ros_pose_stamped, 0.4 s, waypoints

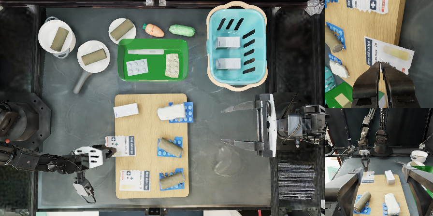R -7 -173 292, -3 100 0, 100 3 1, 63. L -98 141 58, 2 -63 -78, -9 77 -63, 0. Camera 16 -9 868, 4 -2 -100, 0 -100 2
right_pose: {position: {x: -0.0071, y: -0.1729, z: 0.2921}, orientation: {x: -0.492, y: -0.509, z: -0.494, w: 0.505}}
right_gripper: {position: 0.0628}
left_pose: {position: {x: -0.0980, y: 0.1413, z: 0.0582}, orientation: {x: 0.045, y: -0.941, z: 0.335, w: 0.004}}
left_gripper: {position: 0.0000}

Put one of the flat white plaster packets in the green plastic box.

right_pose: {position: {x: -0.0071, y: -0.1728, z: 0.2921}, orientation: {x: -0.492, y: -0.509, z: -0.494, w: 0.505}}
left_pose: {position: {x: -0.0950, y: 0.1748, z: 0.0498}, orientation: {x: 0.024, y: -0.930, z: 0.368, w: -0.011}}
